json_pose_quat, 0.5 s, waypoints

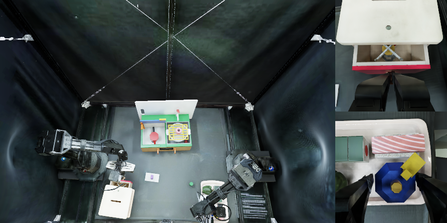R -249 -252 34, 0 -55 -84, -100 1 0, 65. L -89 258 88, -57 7 -82, 13 99 0, 0. Camera -219 17 1239, 44 -1 -90, 1 -100 2
{"right": {"position": [-0.249, -0.252, 0.034], "rotation": [0.202, 0.673, -0.682, 0.202], "gripper": 0.065}, "left": {"position": [-0.089, 0.258, 0.088], "rotation": [0.298, -0.062, -0.952, -0.017], "gripper": 0.000}}

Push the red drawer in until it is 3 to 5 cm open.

{"right": {"position": [-0.240, -0.224, 0.070], "rotation": [0.202, 0.662, -0.692, 0.203], "gripper": 0.066}, "left": {"position": [-0.094, 0.257, 0.090], "rotation": [0.298, -0.062, -0.953, -0.015], "gripper": 0.001}}
